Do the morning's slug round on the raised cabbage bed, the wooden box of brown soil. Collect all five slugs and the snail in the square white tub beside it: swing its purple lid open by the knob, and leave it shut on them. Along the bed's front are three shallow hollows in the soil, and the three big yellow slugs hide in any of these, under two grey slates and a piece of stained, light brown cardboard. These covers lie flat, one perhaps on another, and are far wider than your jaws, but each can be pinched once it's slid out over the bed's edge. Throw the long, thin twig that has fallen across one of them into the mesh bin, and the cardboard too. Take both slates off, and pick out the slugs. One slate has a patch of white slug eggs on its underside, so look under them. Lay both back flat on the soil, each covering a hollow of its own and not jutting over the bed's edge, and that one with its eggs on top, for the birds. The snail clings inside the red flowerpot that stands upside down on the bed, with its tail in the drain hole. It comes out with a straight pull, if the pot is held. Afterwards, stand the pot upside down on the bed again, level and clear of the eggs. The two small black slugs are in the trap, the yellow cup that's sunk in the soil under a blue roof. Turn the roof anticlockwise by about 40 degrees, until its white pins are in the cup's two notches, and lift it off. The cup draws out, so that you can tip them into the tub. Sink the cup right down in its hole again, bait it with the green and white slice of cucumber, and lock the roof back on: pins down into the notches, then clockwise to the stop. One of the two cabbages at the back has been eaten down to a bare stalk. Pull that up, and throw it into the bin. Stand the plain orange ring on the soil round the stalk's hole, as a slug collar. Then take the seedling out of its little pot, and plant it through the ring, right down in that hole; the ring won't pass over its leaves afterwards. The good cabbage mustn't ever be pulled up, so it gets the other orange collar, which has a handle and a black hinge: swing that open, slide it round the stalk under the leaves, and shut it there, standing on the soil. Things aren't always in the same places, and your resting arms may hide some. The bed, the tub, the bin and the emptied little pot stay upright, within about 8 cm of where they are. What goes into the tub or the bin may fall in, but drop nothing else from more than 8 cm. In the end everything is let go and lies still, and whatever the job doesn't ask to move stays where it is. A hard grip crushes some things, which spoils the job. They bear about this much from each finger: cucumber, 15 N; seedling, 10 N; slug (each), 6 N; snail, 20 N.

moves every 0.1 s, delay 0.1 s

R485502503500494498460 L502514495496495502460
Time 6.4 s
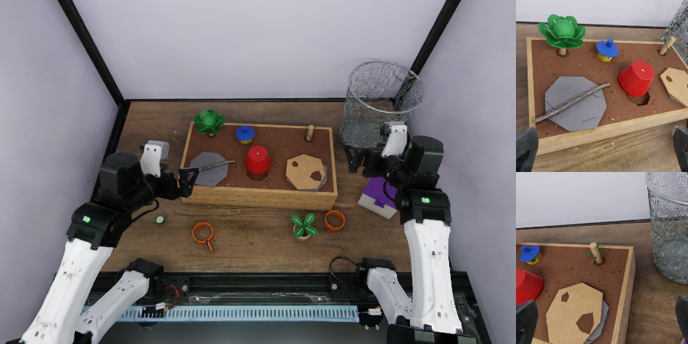C557 R573656373471542586595523521093 L458660359544549575590471467094

R471504505500487496460 L504528490491489503460
R458506508500482495460 L504540485488484504460
R455506511501479494478 L499543485486479505460
R455503513504479493483 L491542488487473505460
R455498513506479493495 L488541489488471505469
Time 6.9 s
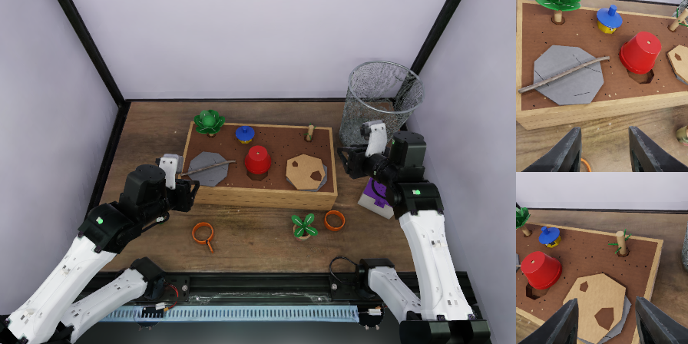C557 R562661374458548577591521536035 L464671353537560571593471475023

R453493512508478493500 L489545490487471506487
R452490511508478494500 L489546490487471507500
R451487512509477494500 L489545489487471507500
R450485511510476495500 L490544488488472507500
R449486511509476496500 L491543486488473506500
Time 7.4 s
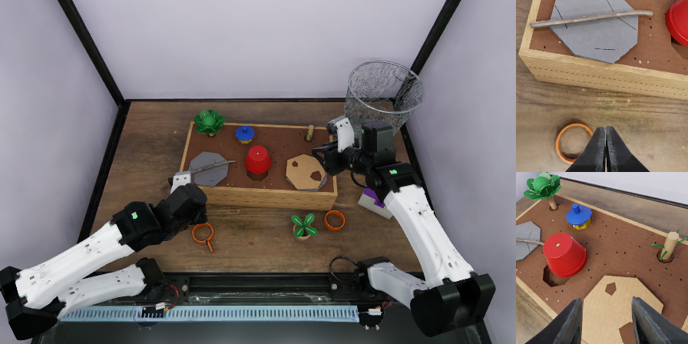C557 R545666378444554563580515558033 L465688348515575564597477504000

R449489510508475496500 L492543485489473506500
R448489509508475496500 L493542484489474506500
R448489508508475496500 L494542484489475507500
R448491506507474497500 L494542484489476507500
R448492505506474497500 L495541483489477506500
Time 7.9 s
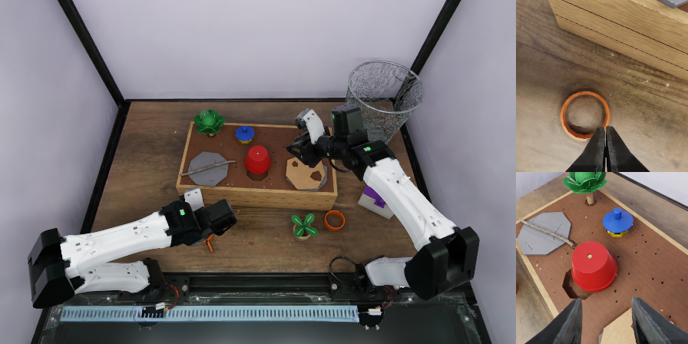C557 R527668383433557547562509578033 L466706342491586551594490534000

R449495503505474496500 L493543487490481504500
R449497501504474496500 L492544492491485503500
R449499499503474496500 L494530496495490501500
R450500499503473496500 L497516498497494499500
R452504498502473495500 L500504499500497498500
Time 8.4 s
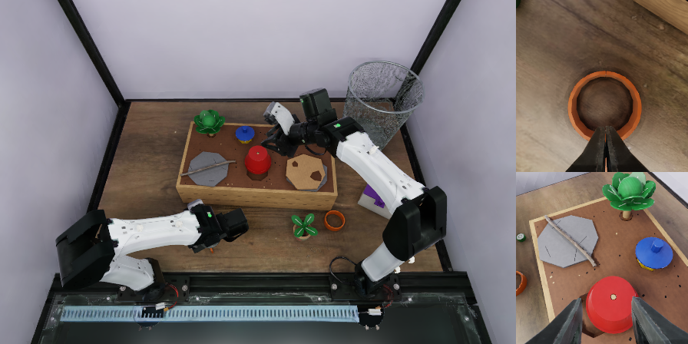C557 R509669388425560530539503592033 L464721339477589538586501551000

R454509496502472495500 L497501499
R458518493501472494500 L495501498
R462524491500471494500 L493500498
R467530490500472494500 L494499498
R470533489499472495500 L495499498
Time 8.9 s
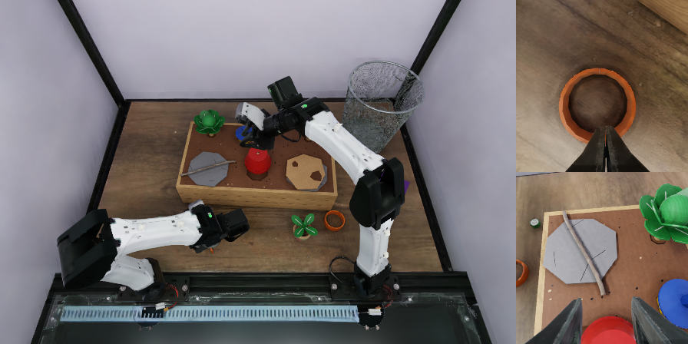C557 R493675392425565509511499599033 L465722339479590538585498552000

R474532487499474495500 L496499498
R477527486499476497500 L496500498
R481521485499479498500 L497500499
R488510484498484499500 L498500499
R489505484498488501500
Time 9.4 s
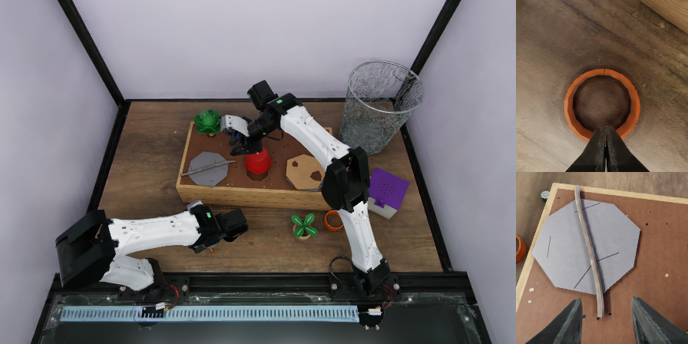C557 R485689393430571492487499599033 L465722339478590538585498553000

R489504484498490501500
R487504484498492502500
R485505486498492502500
R486506487497493502500
R487504489498494502500
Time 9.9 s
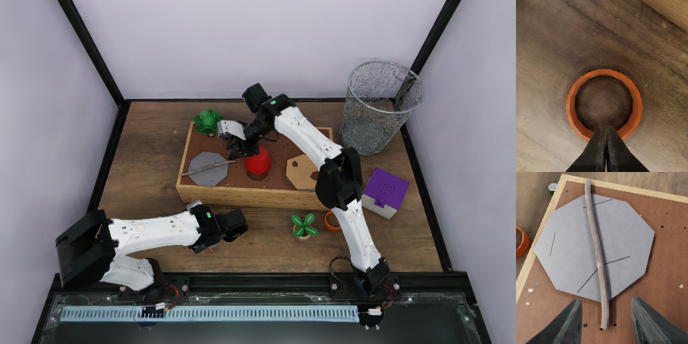C557 R482692391432572487480499598033 L464722339478590538585499553000

R488503489498494502500
R488502489498494502500
R488500489498495503500
R491499489498496502500
R493498489497496502500
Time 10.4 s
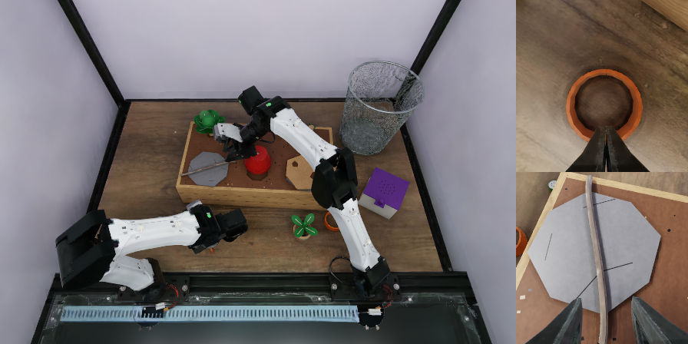C557 R480695391433573486478499598033 L464722339478590538585499553000

R493497490497496502500
R493497490497496502500
R494497490498496502500
R495498490498497502500
R496498492498497502500
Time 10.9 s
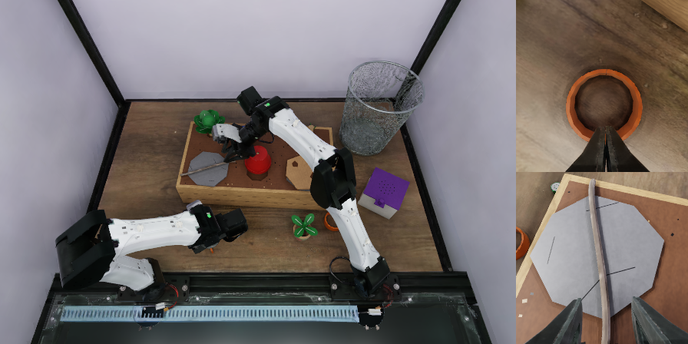C557 R479695390433572484477500597033 L464722339478590538585499553000

R499499495
R501499498
hold
hold
R501500502
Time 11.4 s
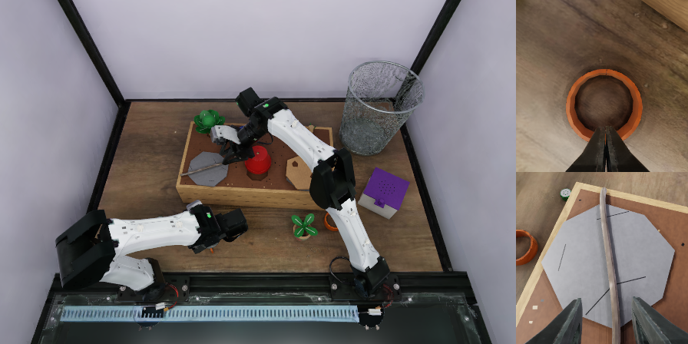C557 R478694388432571481474501597033 L464722339478590538585499553000

R501500502
R501500502
R501500502
R501500502
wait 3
R489500499501504500500 L497509504
R477500496502506501500 L493518508
R470503495503506502500 L492523510
R465503493504505502500 L496522512
R468500496505504503500 L502517512
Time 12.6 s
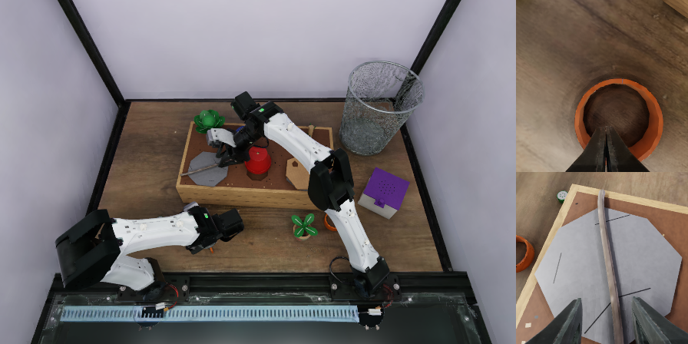C557 R473697386431570481476502597033 L460727339475590536583501555000

R474500500505505503500 L505513511501503498500
R484505504503505501500 L505508509501503499500
R492510505501505499500 L505504506
R495510505501504498500 L504502504
R496514504500503498500 L503501503
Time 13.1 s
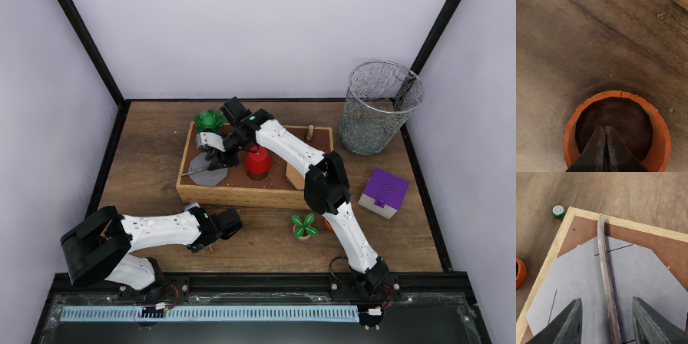C557 R466697385429569484477498597033 L460731342476590537584500555000

R496518503499503497500 L502501502500502500540
R496520502499503497500 L502501502500502500540
R497517502499502497500 L501501502500501500540
R497512501500502497500 L500501501499501500518
R497509501500502498500 L500501501499500500513
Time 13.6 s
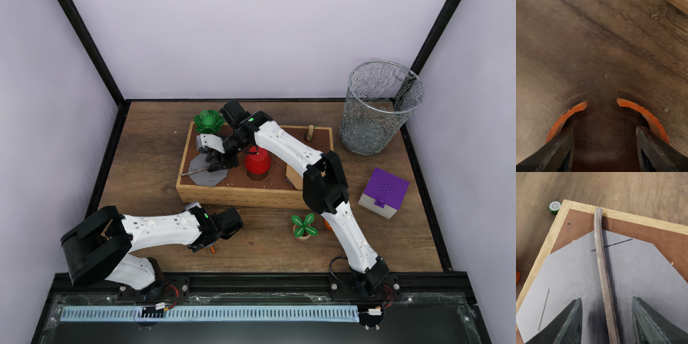C557 R466700385430569484478500597033 L461731342477590538585499553047

R497505501 L501501500499500500505
R497504501501502498468
R497503501501502498468
R497503501501502499482
R497503501501502499495
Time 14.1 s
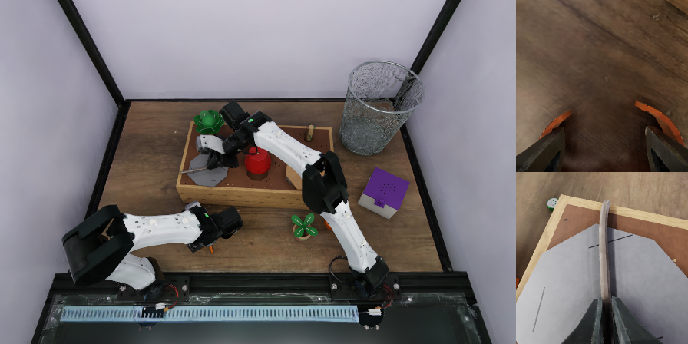C557 R466702386430570484478500598006 L461731342476590537585500553056

R498503500500501499495
R498502500500500500495
R499502499 L503499502500505499500
R499502499 L505500506500510499500
R499502499 L507500508500514500500
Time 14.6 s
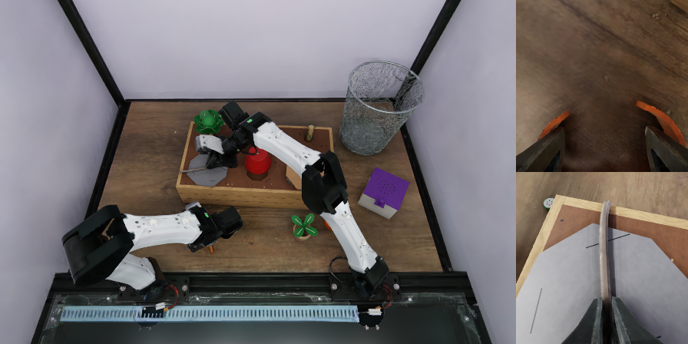C557 R466702386431571486480500598006 L461731342477590537585501552056

R500502499 L509500509501517499500
R501488499499500502495 L509499508501518499500
R502474498498500505495 L509499508502519499500
R503459497498500508495 L509499508502519499500
R504446497498500510495 L510499509502520499500
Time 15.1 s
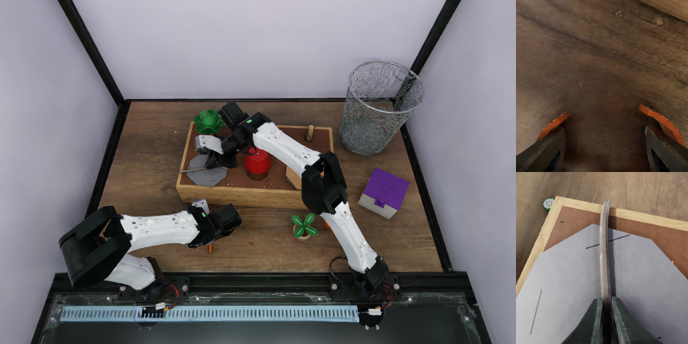C557 R465702386430570486480500598006 L463732345484590540594501535056

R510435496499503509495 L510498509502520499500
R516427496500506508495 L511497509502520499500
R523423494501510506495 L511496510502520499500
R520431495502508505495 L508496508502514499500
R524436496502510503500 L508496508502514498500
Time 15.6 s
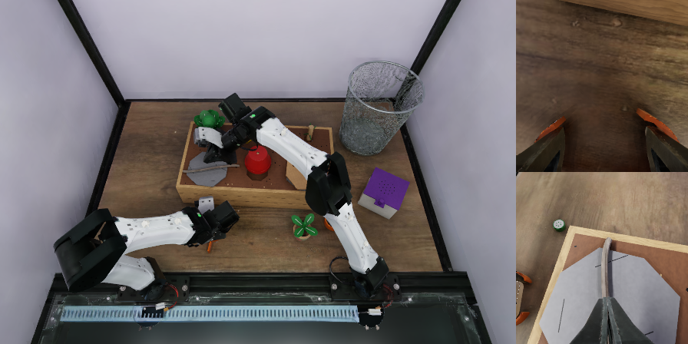C557 R466689384426566487484501599000 L466732347492591542599502514056

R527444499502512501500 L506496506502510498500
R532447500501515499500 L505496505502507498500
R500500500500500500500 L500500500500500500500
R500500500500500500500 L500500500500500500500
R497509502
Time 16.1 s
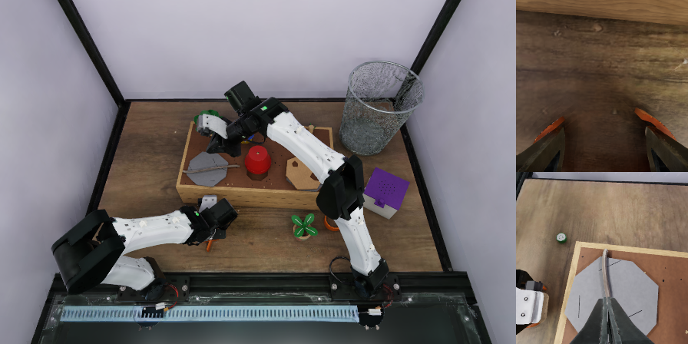C557 R469678383425566494492500600000 L467731348496591541600502505056

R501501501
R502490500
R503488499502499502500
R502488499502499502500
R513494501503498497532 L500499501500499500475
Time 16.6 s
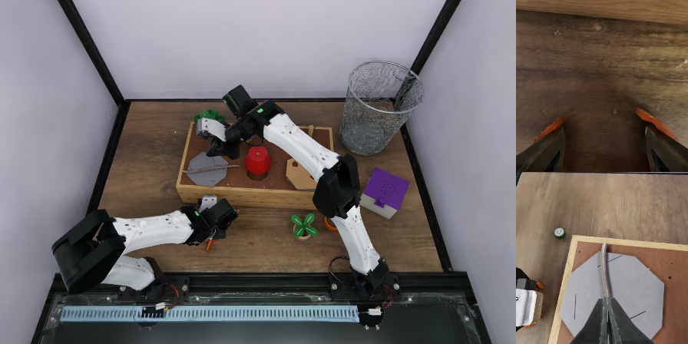C557 R469682384427568493492502600000 L467731348496591541600502505056

R524500503504497492532 L500499500500499500475
R534506505505497486525 L500487499501500500483
R541513507506497483500 L500474499
R532525508504498483500 L501465491503503499500
R522536506502499485500 L502460485505506497500
